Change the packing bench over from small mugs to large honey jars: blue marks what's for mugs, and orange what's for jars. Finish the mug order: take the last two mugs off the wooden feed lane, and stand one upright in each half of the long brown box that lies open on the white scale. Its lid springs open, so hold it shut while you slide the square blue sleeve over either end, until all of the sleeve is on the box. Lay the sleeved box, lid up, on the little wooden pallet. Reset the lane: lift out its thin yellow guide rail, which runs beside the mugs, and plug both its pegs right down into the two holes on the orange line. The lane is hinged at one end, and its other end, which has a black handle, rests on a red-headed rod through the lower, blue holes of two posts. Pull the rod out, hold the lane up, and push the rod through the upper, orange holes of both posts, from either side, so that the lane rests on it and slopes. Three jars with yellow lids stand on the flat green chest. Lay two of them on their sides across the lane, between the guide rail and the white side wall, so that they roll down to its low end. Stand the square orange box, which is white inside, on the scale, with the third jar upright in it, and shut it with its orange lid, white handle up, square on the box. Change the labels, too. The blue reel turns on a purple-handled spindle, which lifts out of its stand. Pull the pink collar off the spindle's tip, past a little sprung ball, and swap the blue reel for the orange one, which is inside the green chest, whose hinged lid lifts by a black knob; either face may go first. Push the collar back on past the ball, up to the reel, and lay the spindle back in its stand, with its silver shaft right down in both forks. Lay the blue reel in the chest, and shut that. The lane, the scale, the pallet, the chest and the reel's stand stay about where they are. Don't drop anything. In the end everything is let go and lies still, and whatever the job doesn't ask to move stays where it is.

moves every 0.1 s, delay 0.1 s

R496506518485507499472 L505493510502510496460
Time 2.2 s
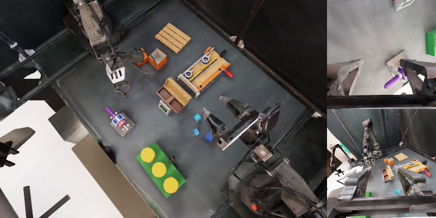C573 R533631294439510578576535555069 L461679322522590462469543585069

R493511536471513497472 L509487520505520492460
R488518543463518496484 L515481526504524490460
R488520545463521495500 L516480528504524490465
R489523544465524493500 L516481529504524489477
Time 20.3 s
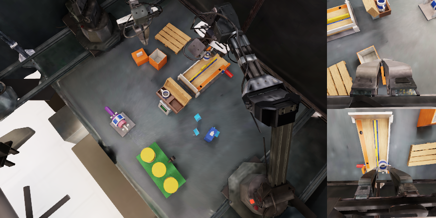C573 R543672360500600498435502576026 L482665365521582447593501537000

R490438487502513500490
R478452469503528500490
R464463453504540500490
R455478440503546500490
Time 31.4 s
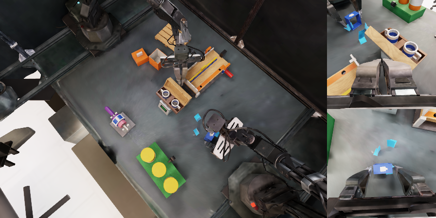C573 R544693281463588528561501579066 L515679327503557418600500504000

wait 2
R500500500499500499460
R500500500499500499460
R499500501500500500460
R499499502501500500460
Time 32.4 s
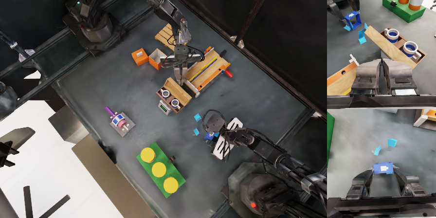C573 R544692280463589527561501579048 L515680327503557418600501504000

R499473504 L488483488
R499472505502499500490 L488477486
R488483518505499503490 L487478485
R478494530508500507490 L486482485
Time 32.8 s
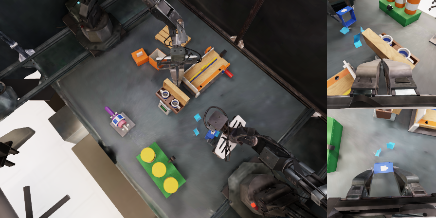C573 R543685281462589527561502579048 L511676323502558418600502504000

R471504537508501509490 L485487484
R470507538507503510490 L484490483
R480506527504505507490 L490492488
R481505523503505506490 L490495488
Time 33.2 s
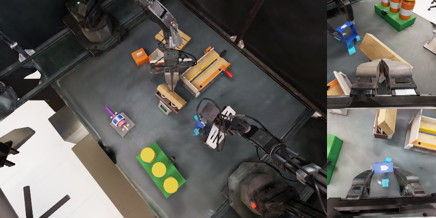C573 R534686292454582534559499581047 L505674318502558419600501503000

R477504524504503507490 L489498488
R476502519503503505490 L488499488
R479499513501504504490 L491499490
R481496507 L497499494
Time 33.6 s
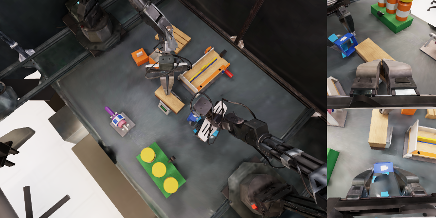C573 R527688299451578539561500579047 L501675315502558418600502504000

R483495506 L500502498
R486493505 L501504500
R489492504 L502506501
R493493503 L502506502
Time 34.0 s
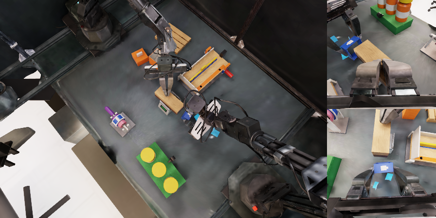C573 R522687300450578539562501578047 L501675314503557418600500504000

R496495502 L501506502
R498496502 L500505501
R498496502 L501505502
R498495503 L501505502
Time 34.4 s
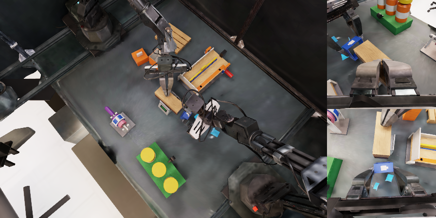C573 R521687301451578539562501578047 L501675314503556417600500503000

R498496502 L501505502
R498496501 L501505502
R499497501 L500505502
R499497501 L501505502
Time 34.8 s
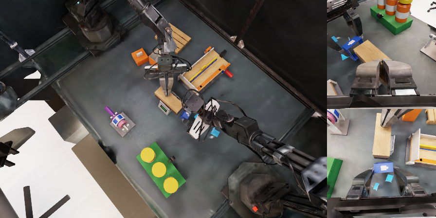C573 R521686301450577539562500578047 L501675314503556417600500503000

L501505502
L501506502
L500505501
L501504502
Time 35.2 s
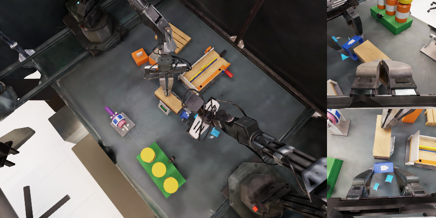C573 R521686301450577539562500579047 L501675314503556417600500503000

L501505502
L501505502
R498498500501498500490 L501505502
R496496501501496500490 L501505501
R495496500501495500490 L501505501
R495496501500497500490 L501506502
R495495501 L501505501
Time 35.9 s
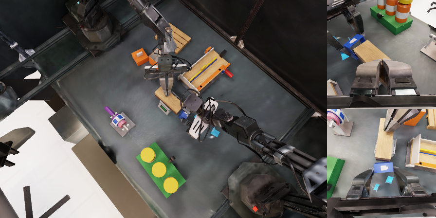C573 R519685301448577538559500581047 L501675314503556417600500503000

R495495502 L502505501
R494496503 L501505501
R492497504 L502505501
R493497504 L502505501
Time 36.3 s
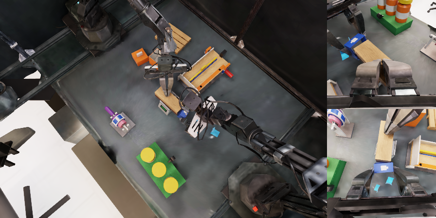C573 R518683302448577537559501581047 L501675314503556417600501504000

R494499503499502497490 L502505501
R494499504498504496490 L503505501
R493499505499503495490 L502505501
R494500505498503494490 L503505501
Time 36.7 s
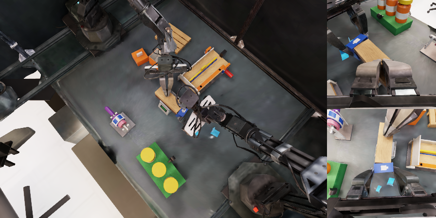C573 R516683302452580536563503578047 L501675314503556417600501504000

R500500500500500500490 L500500500500500500500
R500500500500500500490 L500500500
hold
R502501500
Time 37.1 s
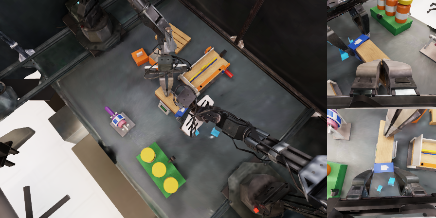C573 R516683302454582535564503577047 L501675314502556417600501504000

hold
hold
R501500502499504498490
R499501502499506497490
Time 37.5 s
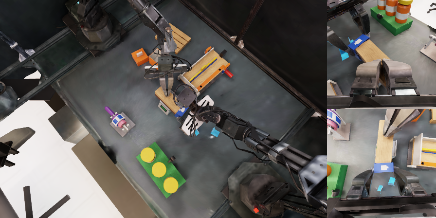C573 R516684302455582535566504575047 L501675314503556417600501504000

R497500502499506496490 L501500499
R497500503500506495490
R496500505500504495490 L501501499
R495500508500503495490 L502501499
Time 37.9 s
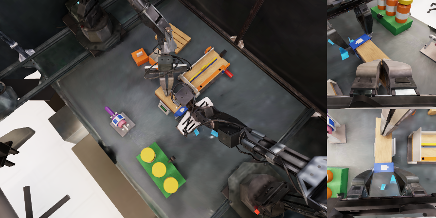C573 R515684301462585536573504568047 L501675314503556417600501504000

R493500509500502497490 L502501499
R492500508500501498490 L502501499
R500500500 L500500500
R500500500
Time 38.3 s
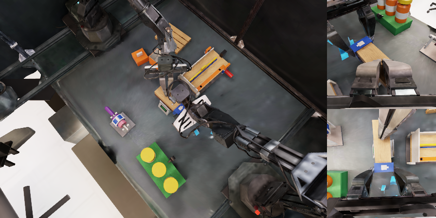C573 R514683303467587537576501565047 L501675314502556417600501503000

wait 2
R498500501500499500490
R496498503501497499490
R495499504 L501500499
R493499507
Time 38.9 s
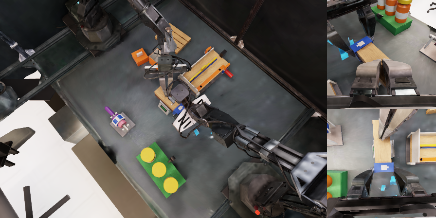C573 R514683303467587536575501566047 L501675314502556417600501503000

R491498508 L502500499
R491498509 L503501499
R492499507 L501501499
R494498505
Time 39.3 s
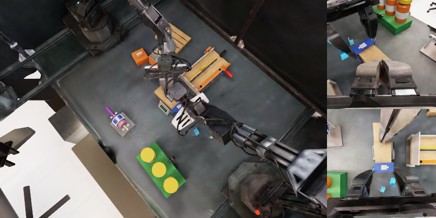C573 R513683305468588536574500567047 L501675314502556417600501503000

R495498504 L502501499
R495498503 L502500499
R496499503 L502500499
R496499503
R496499503 L502500499
R496498503
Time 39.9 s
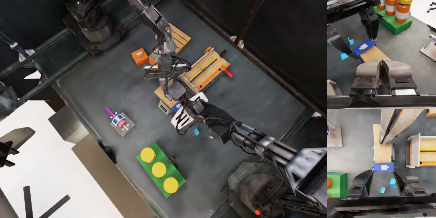C573 R512683305468588536574500567047 L501675314502556417600501503000

R497498501 L501500498
R498499501 L502500499
R497498501 L501501499
R498499501 L502500499
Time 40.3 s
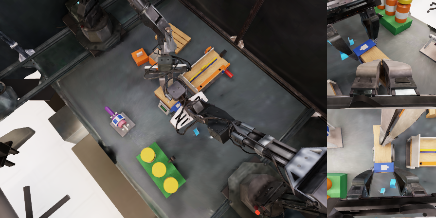C573 R512683306468587536574500567047 L501675314502556417600501503000

R498499501
R498499500 L502500499
R498498500 L502500499
hold
L502500499
L501501499
L501501499
R500499500500500501517
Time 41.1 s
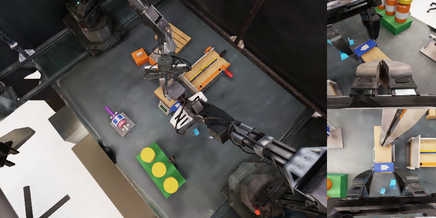C573 R512683306467587536574500567047 L501675314502556417600501503000

R500499500500500500518 L503500499
R501500500500501500515 L502500499
R504503498
R505503498 L503500499
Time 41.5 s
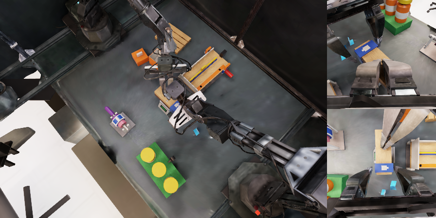C573 R510682307466586537574500567064 L501675314502556417600501503000

R504503497
R504503498 L502500499
R510485492
R516468485
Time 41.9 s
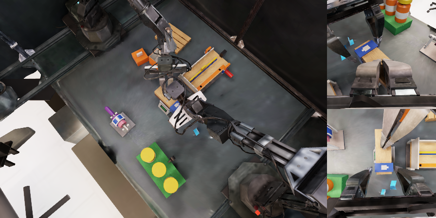C573 R511682306467587537574500567064 L501675314502556417600501503000

R527463491497506500500 L501500498
R536468500493512500500 L502500499
R553484516487525500500
R565495528483535501500
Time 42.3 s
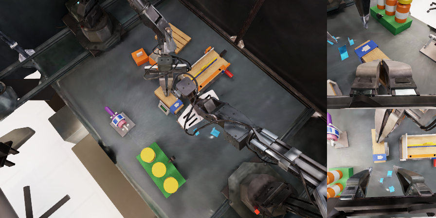C573 R520670303470589535580503560064 L501675314502556417600501503000

R566501540481543501500 L502500499
R562504545479547501500
R547506550479548500500 L502490499506499507500
R536507554480549499500 L502479498512498515500
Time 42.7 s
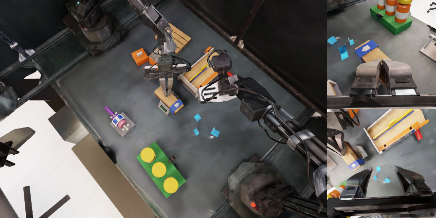C573 R542670315484596525599514508064 L501675314502557418600503504000

R517509558482549498500 L502481498520496518500
R505510561483549497500 L504483496526494518500
R487510564486547497500 L505488495528492514500
R473511564488545496500 L505494496529490511500
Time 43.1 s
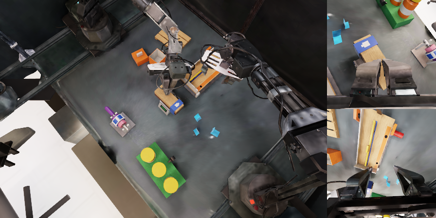C573 R547673335496600508583508444064 L501672314490576436594527519000

R479513542493528497500 L506496497529486504500
R487515519497511498500 L506496497529482500500
R495508507 L507496496528479494500
R498502504 L507496495527477490500
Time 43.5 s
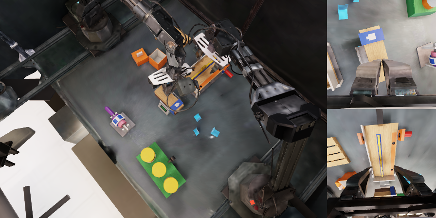C573 R541678348500600499560500420064 L501673314493595468584523549000

R499499504 L507498496519483489500
R499497503 L506501496511491491500
R499498503 L506498497504496495500
R500498503 L507496498501498497500
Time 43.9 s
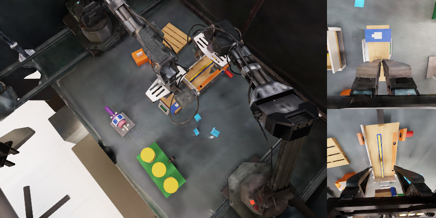C573 R541679349500600499560500420064 L502675314506599491574502567000

L506494498
L505493497
L505493497
L505493496
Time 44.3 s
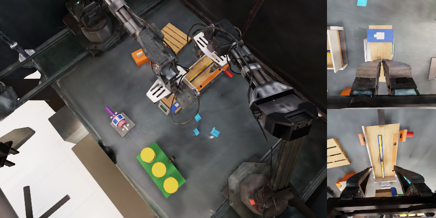C573 R541678349500600500560500420064 L502675314507599492573500568000

L503495498
L503496499
L502497499
L501498500
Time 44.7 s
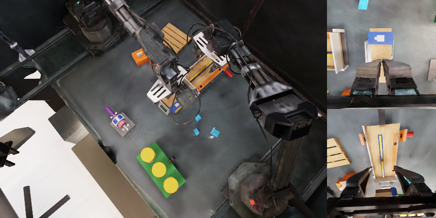C573 R541678349500600500560500420064 L503674313508599491573500568000

hold
hold
R501500500500500500460 L500499500500500500540
R500500500500500500460 L499500500500500500540
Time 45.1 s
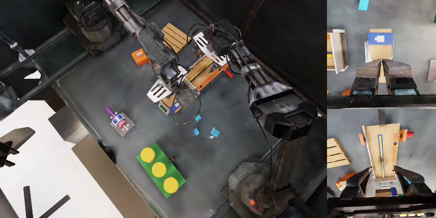C573 R541678349500600500560500420057 L503674313508599491573500568006

R500499500500500500470 L500500500500500500540
R501500500500500500490 L500500500500500500529
L501499500500500500516
L501499500500500500506
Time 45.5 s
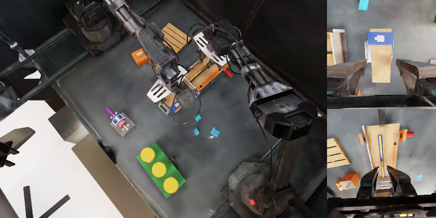C573 R541678349500600500560500420021 L503674313508599491573500568057

hold
hold
hold
R500508500 L500513500
R499515500 L500524500
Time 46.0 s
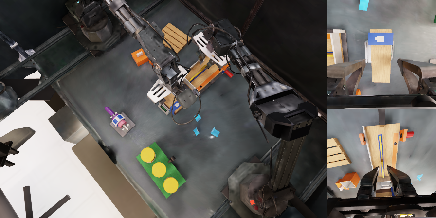C573 R541678349500600501560500420021 L503673313508599491573500568059

R500524498 L500533500
R501528496 L498538502
R501521496 L498528504
R500513496 L498516504
